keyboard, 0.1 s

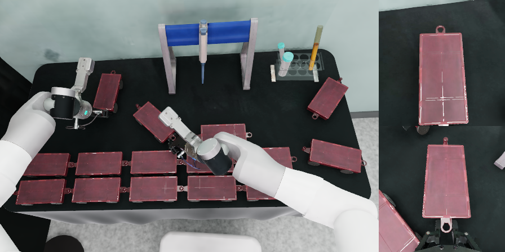R -111 840 320, -52 71 48, 69 1 72, 18. L -372 842 420, 4 94 34, 99 0 -11, 16. Camera 886, -6 92 40, 100 7 0

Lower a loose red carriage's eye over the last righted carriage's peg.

R> d1 q4 x18 L> a6 s5 e4 x16
